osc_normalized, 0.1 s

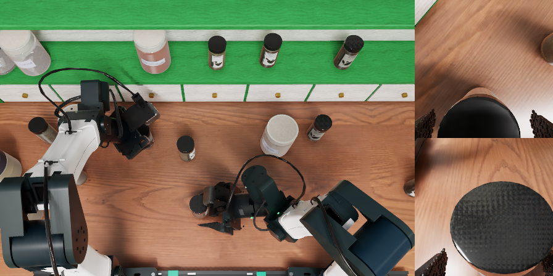R 169 44 46, 0 89 -46, 100 -2 -4, 71. L 361 202 74, 28 -41 -87, -80 -59 2, 72. Camera 31 32 906, 36 0 -93, 0 -100 0

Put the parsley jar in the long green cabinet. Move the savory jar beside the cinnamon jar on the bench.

[-0.002, 0.003, -0.001, 0.000, 0.000, 0.000, -0.41, 0.001, -0.001, -0.004, 0.000, 0.000, 0.000, -0.41]
